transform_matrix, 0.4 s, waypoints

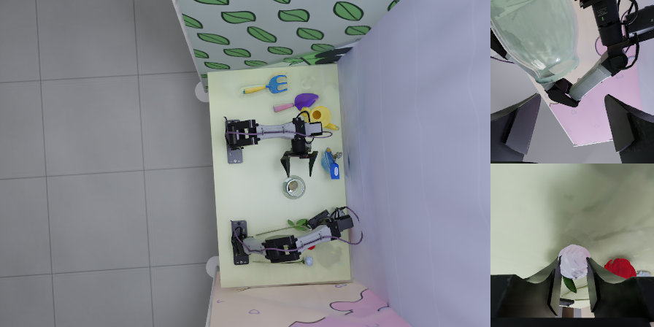R 328 -170 32, -3 2 -100, 46 -89 -3, 31. L 259 72 212, 8 -95 -31, 93 -4 37, 87. Camera -18 110 2007, 3 1 -100, 100 -6 3
right matrix: 0.886 0.464 -0.025 0.328 0.464 -0.885 0.021 -0.170 -0.013 -0.030 -0.999 0.032; gripper: 0.031
left matrix: 0.360 0.929 0.084 0.259 0.318 -0.038 -0.947 0.072 -0.877 0.367 -0.309 0.212; gripper: 0.087

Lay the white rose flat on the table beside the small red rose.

right matrix: 0.884 0.464 -0.065 0.316 0.463 -0.886 -0.026 -0.179 -0.070 -0.007 -0.998 0.021; gripper: 0.060
left matrix: -0.013 1.000 0.025 0.253 0.038 0.025 -0.999 0.066 -0.999 -0.012 -0.039 0.210
